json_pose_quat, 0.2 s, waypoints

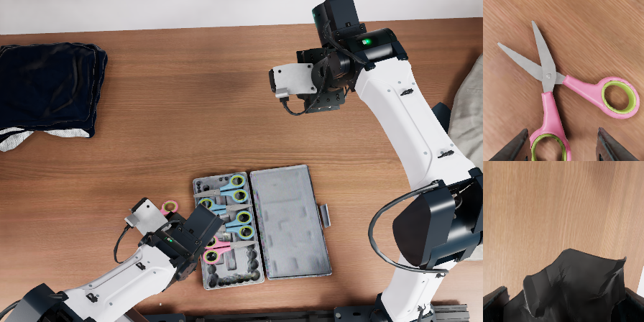R 443 -110 206, 34 21 -92, 92 11 37, 68. L 208 200 33, 47 35 -81, 69 -72 10, 41. Camera 29 33 896, 36 -1 -93, -4 -100 0
{"right": {"position": [0.443, -0.110, 0.206], "rotation": [0.065, 0.638, 0.742, 0.194], "gripper": 0.068}, "left": {"position": [0.208, 0.200, 0.033], "rotation": [0.071, -0.877, -0.369, -0.300], "gripper": 0.041}}

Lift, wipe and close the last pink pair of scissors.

{"right": {"gripper": 0.028}, "left": {"position": [0.220, 0.204, 0.048], "rotation": [0.035, -0.890, -0.380, -0.251], "gripper": 0.047}}
